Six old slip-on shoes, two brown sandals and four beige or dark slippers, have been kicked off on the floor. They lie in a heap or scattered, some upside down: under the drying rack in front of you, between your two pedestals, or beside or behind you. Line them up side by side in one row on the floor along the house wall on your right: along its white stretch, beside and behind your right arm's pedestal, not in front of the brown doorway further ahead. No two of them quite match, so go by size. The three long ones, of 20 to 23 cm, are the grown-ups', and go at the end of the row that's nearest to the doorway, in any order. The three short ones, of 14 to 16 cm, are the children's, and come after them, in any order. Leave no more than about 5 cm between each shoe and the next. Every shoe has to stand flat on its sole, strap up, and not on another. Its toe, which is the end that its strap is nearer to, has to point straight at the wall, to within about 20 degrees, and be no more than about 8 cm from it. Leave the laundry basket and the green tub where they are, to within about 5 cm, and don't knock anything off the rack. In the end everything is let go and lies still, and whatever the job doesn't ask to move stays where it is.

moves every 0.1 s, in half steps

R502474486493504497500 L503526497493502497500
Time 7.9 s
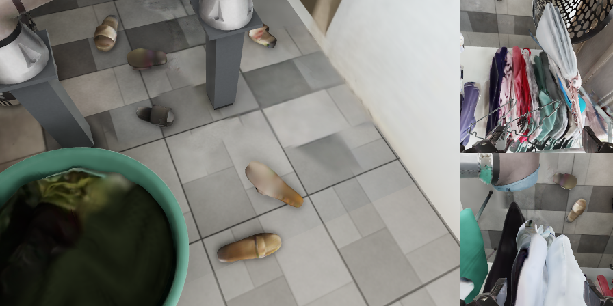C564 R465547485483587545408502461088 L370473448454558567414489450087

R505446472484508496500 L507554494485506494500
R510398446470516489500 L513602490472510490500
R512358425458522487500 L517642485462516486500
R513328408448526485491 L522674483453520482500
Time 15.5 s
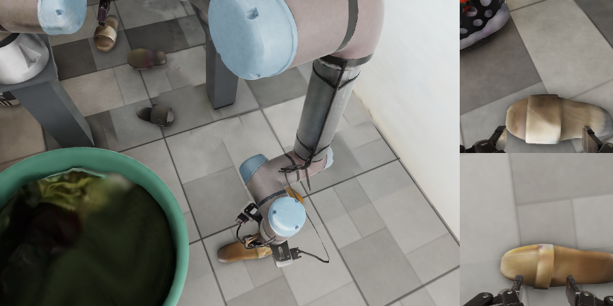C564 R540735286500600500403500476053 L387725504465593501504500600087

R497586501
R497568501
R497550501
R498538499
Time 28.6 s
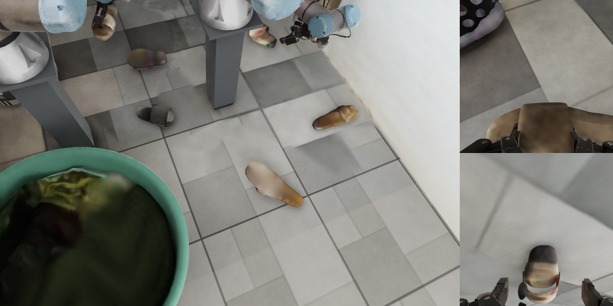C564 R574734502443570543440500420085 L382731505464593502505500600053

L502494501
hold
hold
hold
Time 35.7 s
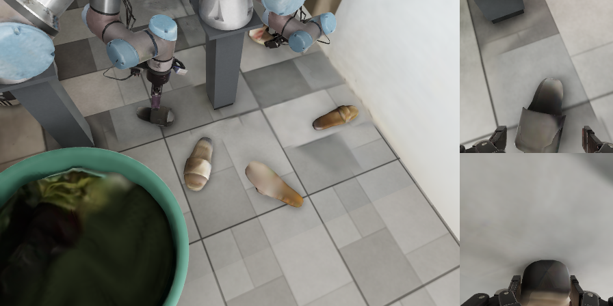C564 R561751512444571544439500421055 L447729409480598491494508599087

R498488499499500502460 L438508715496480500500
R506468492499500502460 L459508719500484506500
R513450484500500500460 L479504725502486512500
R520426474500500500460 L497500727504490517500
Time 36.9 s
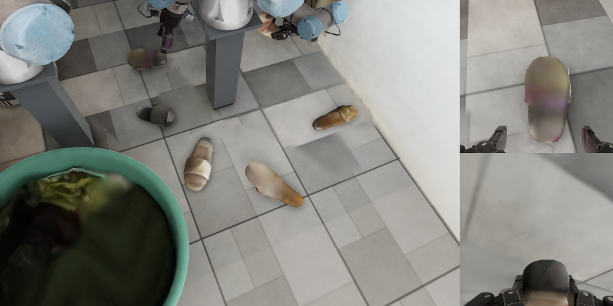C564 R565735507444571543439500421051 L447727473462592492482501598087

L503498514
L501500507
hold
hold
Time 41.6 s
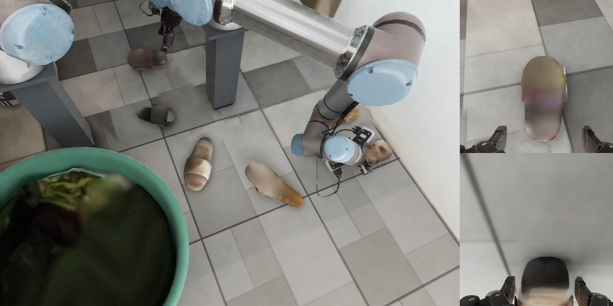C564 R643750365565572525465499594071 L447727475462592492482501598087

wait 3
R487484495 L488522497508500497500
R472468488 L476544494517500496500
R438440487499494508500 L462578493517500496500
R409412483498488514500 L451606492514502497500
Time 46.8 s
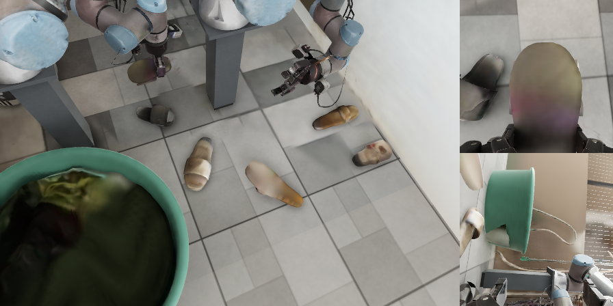C564 R550697404417487446516401500087 L451719435493599513472485595068

L612432317526496465490
L618436318525498461490
L628442322526500454490
L634444327524500449490
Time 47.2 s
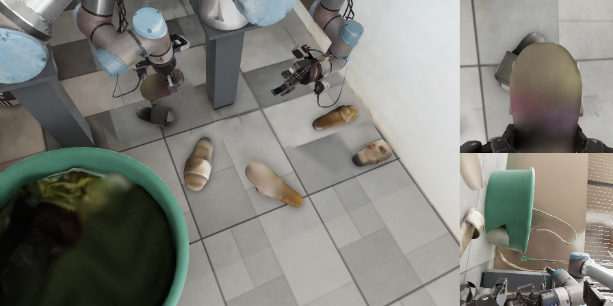C564 R550697404417487446516401500087 L466711413508597524468480592068

L649448342522502442490
L662448353520504437490
L680446378520504432490
L691444396519504430490
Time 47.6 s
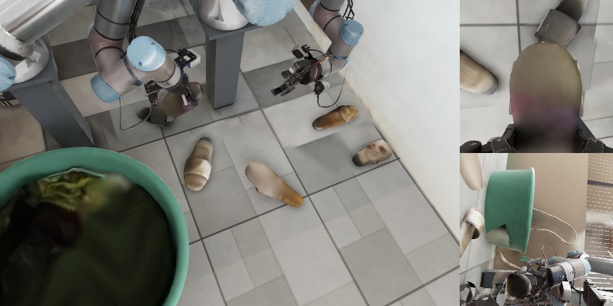C564 R550697404417487446516401500087 L485705396532589533464479591068

L701436424518502427490
L707428446518502427490
L708418475519500425490
L706410496519498425490
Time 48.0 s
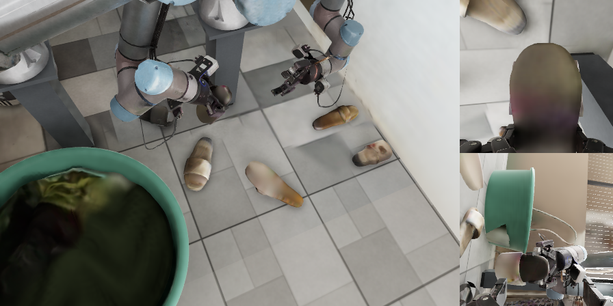C564 R550697404417487446516401500087 L507698390554575538460483590068

L688408517517496429490
L672408529515494433490
L638420532513494445490
L610432531511496455490
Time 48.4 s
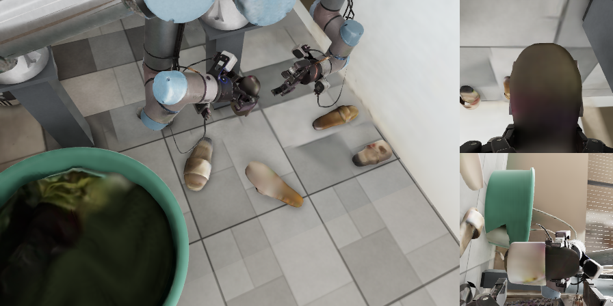C564 R550697404417487446516401500087 L531686392574551545454490588068

L572454524506496470490
L544472514503498482490
L522486509502498490490
L509494504
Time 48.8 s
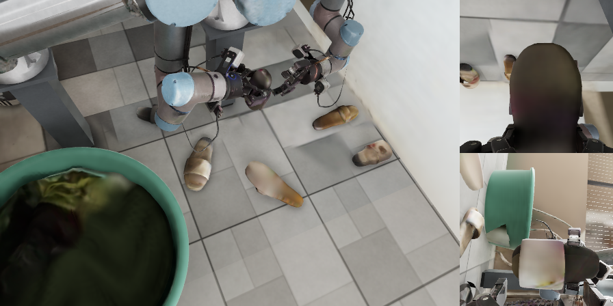C564 R550697404417487446516401500087 L538681394578542546452493587068

L503498503
hold
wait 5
R483496489500498500500
R466492477497496501500
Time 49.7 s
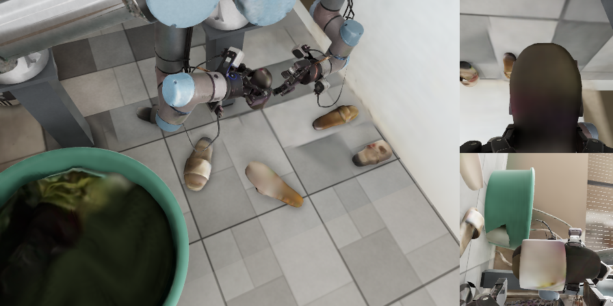C564 R550697404417487446516401500087 L539681395578541547451493587068

R448490465
R435488458
R434488457
R435488458
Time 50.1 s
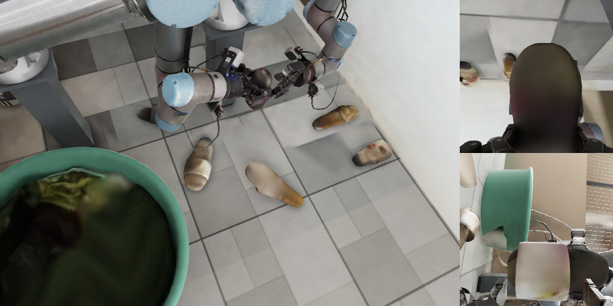C564 R543696399418486445516401501087 L538681395578542547451493587068

R446490464
R456492471
R468494478
R477496484
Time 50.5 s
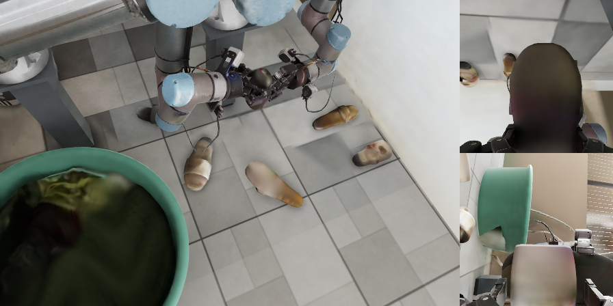C564 R537695396418486445516401502087 L538681395578542547451493587068

R485498489500500500460
R492500494500500500460
R495500496500500500460
hold
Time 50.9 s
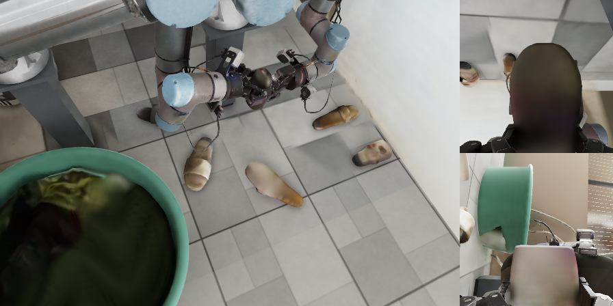C564 R536695395418486445516401501071 L538681395578541547451493587068

R497498497500500500460
R496496498499500502460
R496496498499500502460
R496496498499500502460
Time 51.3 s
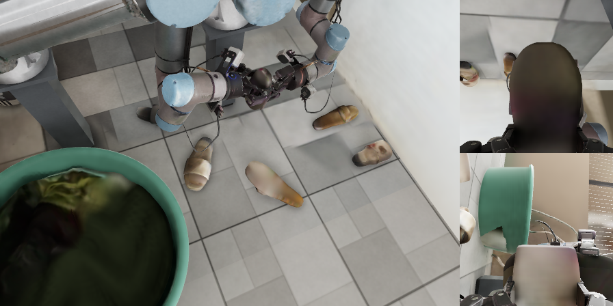C564 R536695395418487445515401501067 L539681395578541547452493587068

R496496498
R496496498
R496496498
R496496498
R496496498
R496496498
R496496498
R496496498 L500502500500500500520
R496496498 L500502500500500500520
R496496498 L498502499500500500520
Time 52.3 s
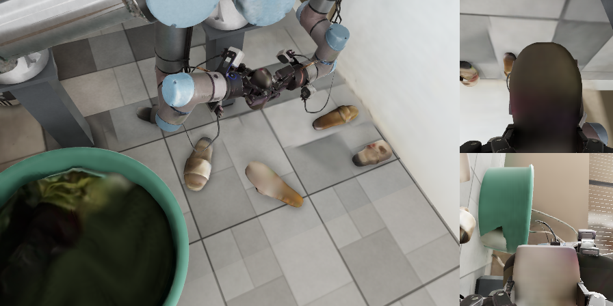C564 R536695395418487445515401501067 L539681395578541547452493587068

R496496498 L498502499500500500520
R496496498 L482492490500500500519
L467484480
R517508490503502493490 L438468461
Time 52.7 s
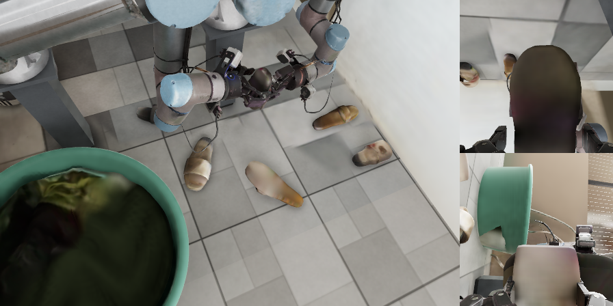C564 R536695395418486445516401501067 L537681394578542547452493587087

R537514483509502484490 L415450444499500502500
R585532462518506467490 L408440420500504506500
R629548446530508450490 L409434403499506513500
R662558430535510439490 L418438381499510517500
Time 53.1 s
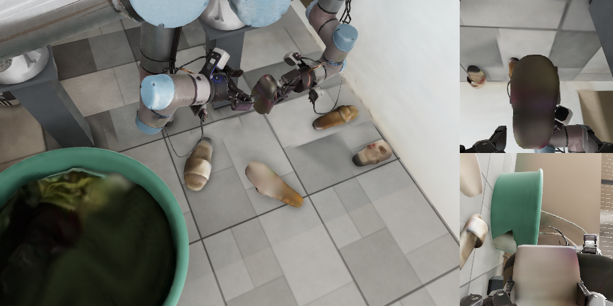C564 R544698391416499446505400495067 L527674385578544545453492588087

R684562419538512431490 L426444367500512522500
R696558411537514427490 L433454350501514522500
R703556405538514425490 L439462342503514523500
R708550403536514424490 L443470332506516522500
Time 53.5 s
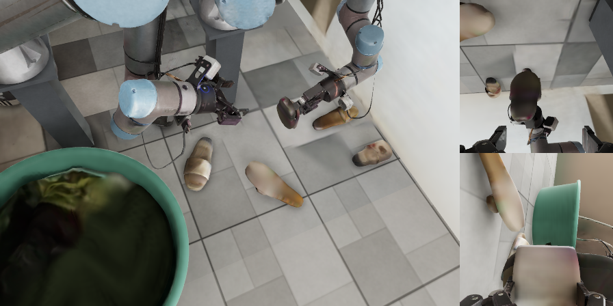C564 R563705383416527452480404481067 L520669370576550542458489590087

R709546402536514424490 L444476324508516523500
R711542400536514424490 L446482319510518522500
R711538400535514423490 L446486314511520520500
R713536401534512425490 L446488310513522521500
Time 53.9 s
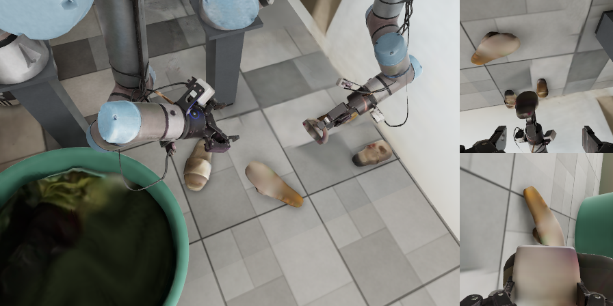C564 R587711372427559464450419469067 L513667349574556538466482592087

R713532401532512424490 L445490307514522519500
R717532403532510424490 L444490305516522518500
R716530405532510424490 L443492302519522517500
R717532407530510424490 L440492297522524516500
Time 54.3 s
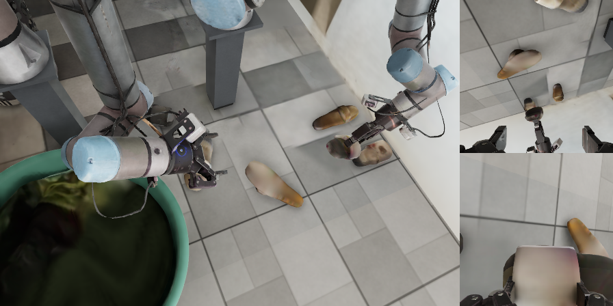C564 R616717359451585479424447462067 L506666323572560534478473594087

R716536411529508426490 L438494293524526515500
R711544418528508429490 L435496288527528514500
R708548423525506430490 L432496287530528511500
R696562437522504438490 L428500285535530508500
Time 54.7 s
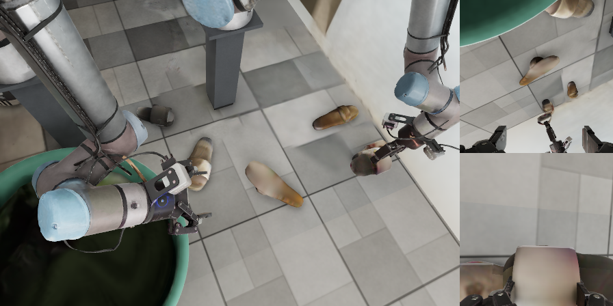C564 R641722350478597492411476460067 L498666297572561533490462592087

R686574450519504445490 L425504286541530506500
R647592466513502458490 L430506310540528504500
R608606481508502471490 L437512336538524503500
R567604489505500483490 L455508385528518501500
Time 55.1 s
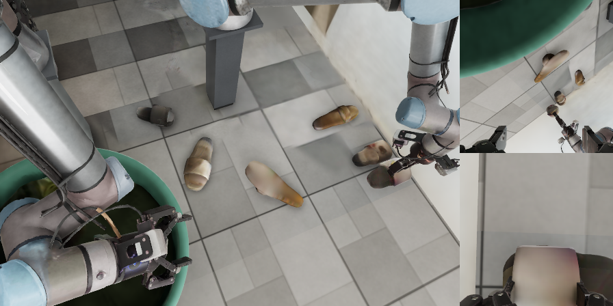C564 R658731345495600498408495460067 L491666276575558534501449586087

R537598494502500490490 L470506427517512501500
R521580496500500494490 L484504461511506500500
R510564498 L493502482504504500500
R507544499501500498520 L497502492
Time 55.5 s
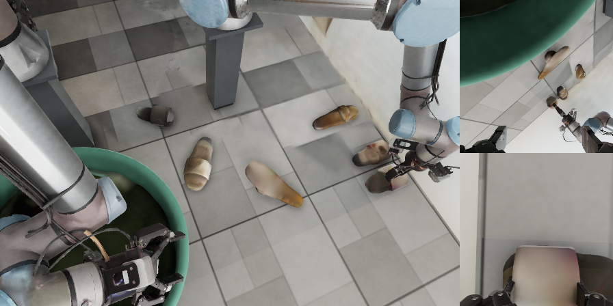C564 R663743345499600499408499460067 L488667267576555534505443582087

R505530498501500498520 L497502497
R503516497501500498520
R503508497501500498520
R503504499500500500518
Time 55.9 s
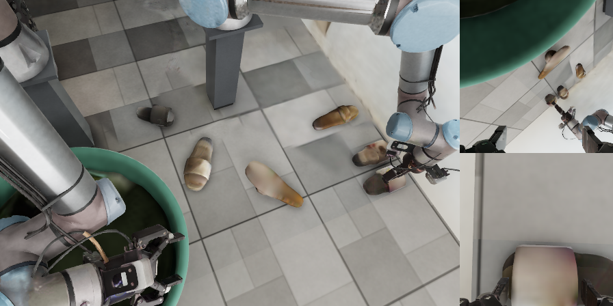C564 R663746345500600499408499460085 L487667267576555534505443582087

hold
hold
hold
hold
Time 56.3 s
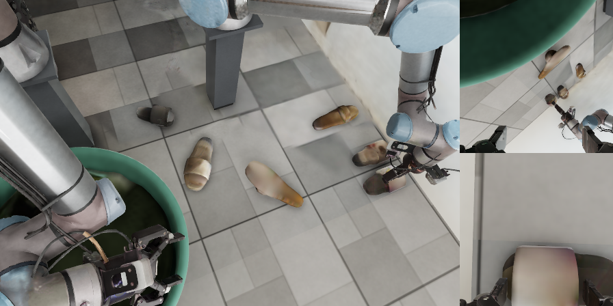C564 R663746344500600499408499460087 L487667267576555534505443582087

hold
R500478500
R500456500
R480418500503502499500
R462382502505502498500
R411386506513506501500
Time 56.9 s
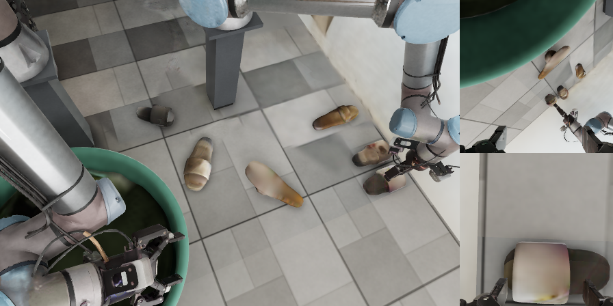C564 R661738345499600500408499461087 L487667267576555534505443582087

R365398506519508501500
R326422511523510501500
R303442514527512503500
R288458519528512501500
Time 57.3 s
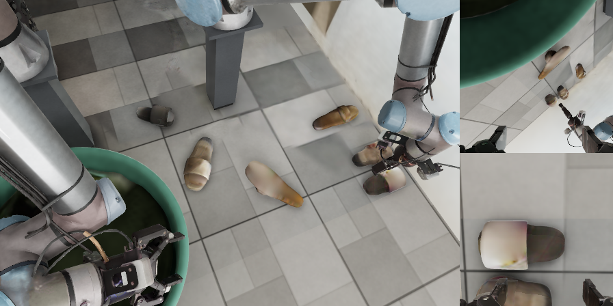C564 R642729346498600509407502465087 L487667267576555534505443582087

R283468521528514501500
R279476524528514501500
R280482527527514503500
R280486528525514502500
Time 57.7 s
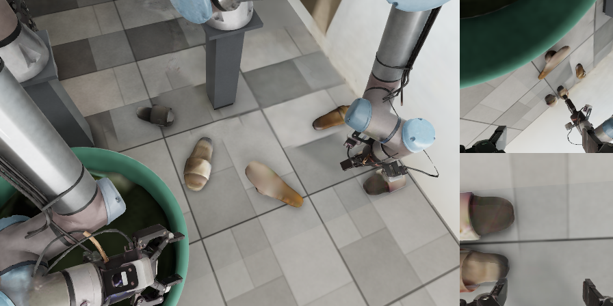C564 R619726348498598519405504470087 L487667267576555534505443582087

R281488531525514502500
R280490533523516501500
R279490535522516500500
R280492537522516500500
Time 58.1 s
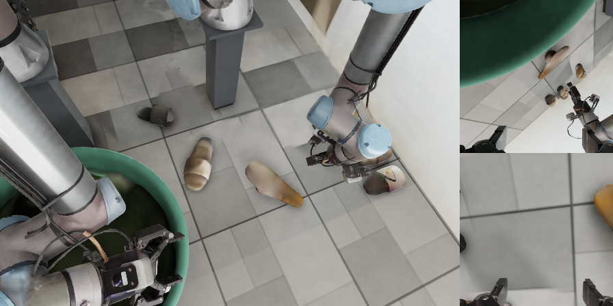C564 R592725351498596529403506476087 L487667267576555534505443582087

R281492540520516500500
R282492543520516500500
R283492545518516499500
R284492548516518498500
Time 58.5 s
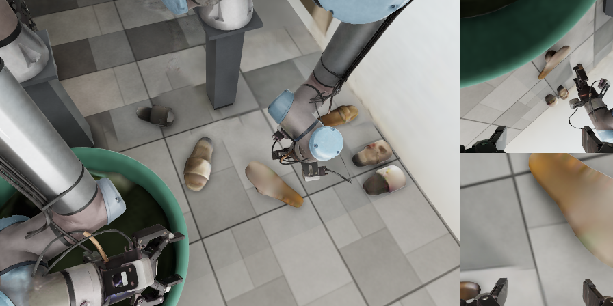C564 R566725356500593537402507483087 L488667267576555534505443582087

R283492552515518500500
R283494556513518499500
R283494560513518501500
R284496563511518500500
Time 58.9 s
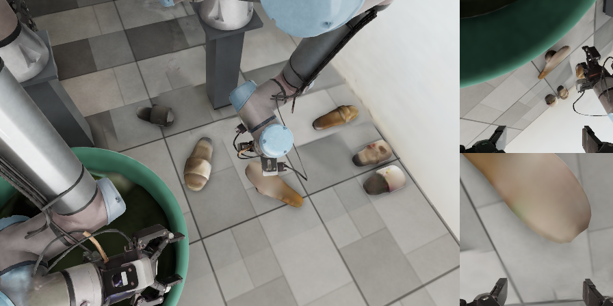C564 R536724362504590543401508492087 L488667267576555534505443582087

R285496568510518502500
R288496571507520503500
R288496575507520503500
R291496579505520504500
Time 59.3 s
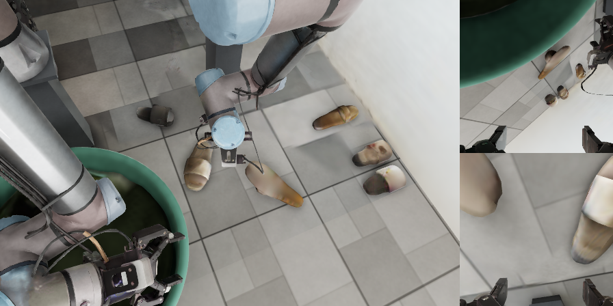C564 R514724369506589546400507499087 L488667267576555534505443582087

R291496583503520503500
R292498586500520504500
R292498590500520506500
R295500594498520506500
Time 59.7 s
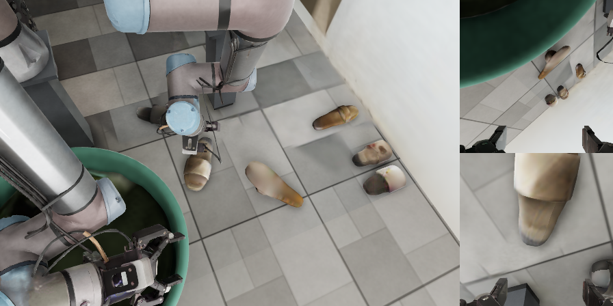C564 R485724379508589546400505509087 L488667267576555534505443582087

R296500596497520507500
R311500594495518507500
R325500591494516508500
R355500576495514507500
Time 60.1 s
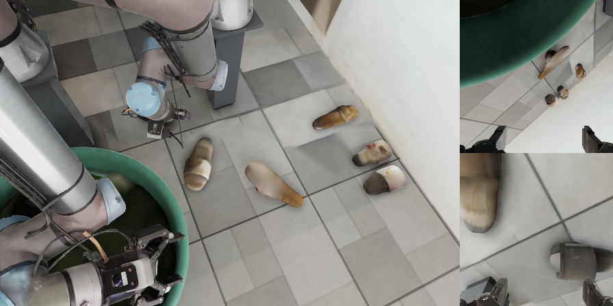C564 R465724389509589544401503516087 L488667267576555534505443582087

R381500560495512507500
R420500540496508505500
R450498525497506503500
R473498512
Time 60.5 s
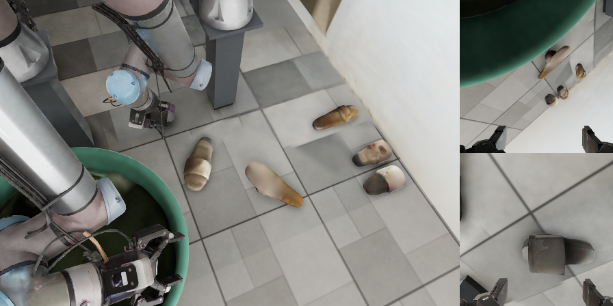C564 R451724397509590542402500520087 L488667267576555534505443582087

R485498505
R493498501
R496498498
hold
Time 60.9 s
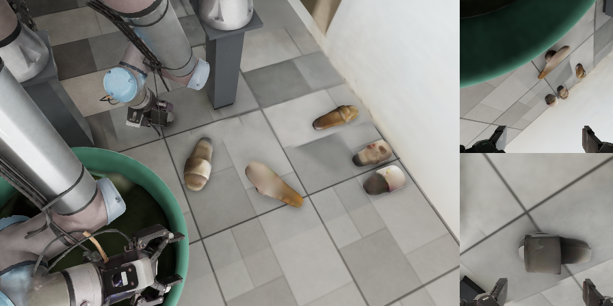C564 R450724397509591541402500521087 L488667267576555534505443582087

hold
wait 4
R503524512
R505548524500498500500
R509582541
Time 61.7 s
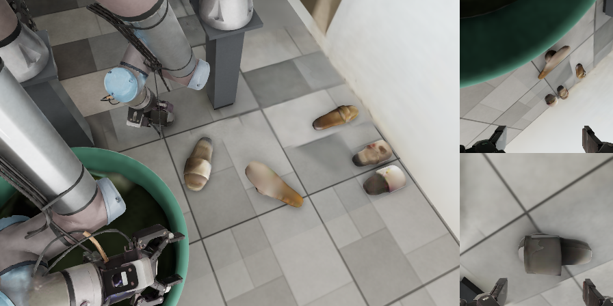C564 R450726398509591541402500521087 L488667267576555534505443582087

R509608550
R509608551
R510602548
R507582540
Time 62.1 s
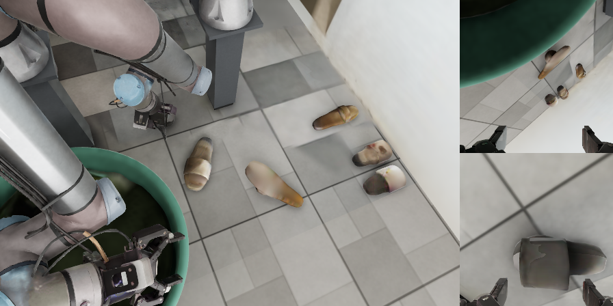C564 R451738403509591541402500520087 L488667267576555534505443582087

R506564531
R503548523
R502538516
R500524511
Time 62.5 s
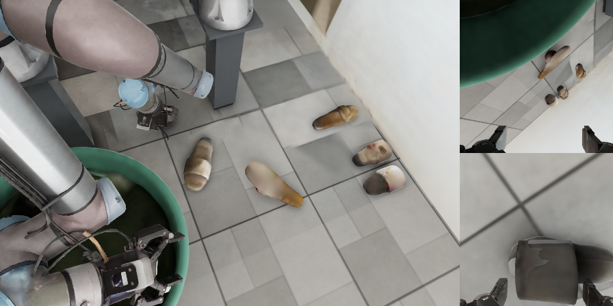C564 R452745406509591541402500520087 L488667267576555534505443582087

R500514506
R500504504502500501460
R501498503502500501460
R499494502502500501460
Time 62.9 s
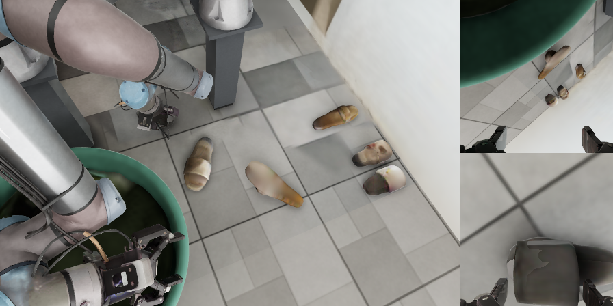C564 R452745407509591541402500520081 L488667267576555534505443582087

R501490503
R499488502500500500460
R499488502500500500460
R499470493500500500460
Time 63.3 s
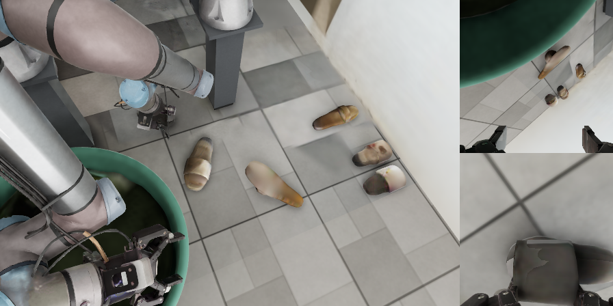C564 R452744407508591541402500520059 L488667267576555534505443582087

R497452486500500500460
R497428481500500500460
R495408476
R496412479
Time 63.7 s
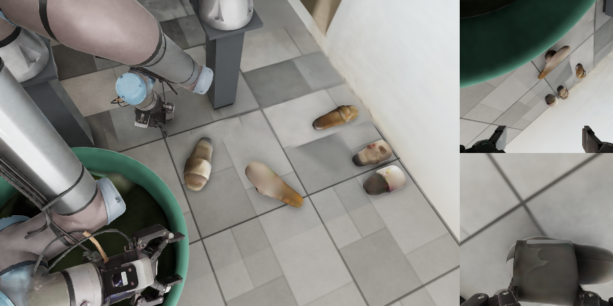C564 R451738405508591541402500520059 L488667267576555534505443582087

R496424483
R498448488
R499468493
R499484497
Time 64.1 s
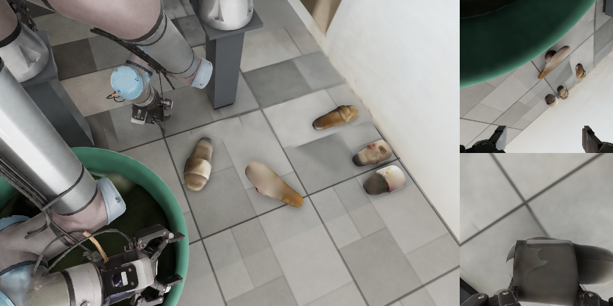C564 R451729403508591541402500520059 L488667267576555534505443582087

R500492500
hold
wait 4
R527496488505498498490
R552492474510494496490
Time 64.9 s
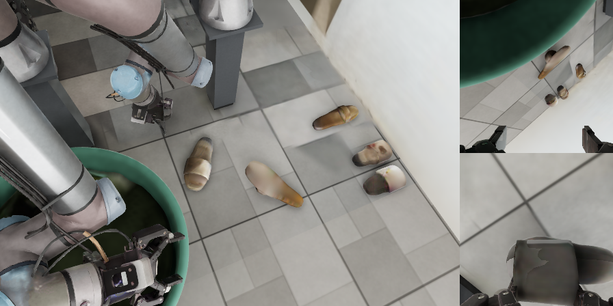C564 R452728403508590542402500520059 L488667267576555534505443582087

R602486454517490492490
R640480440523488492490
R671476433525484491490
R691472433527484492490
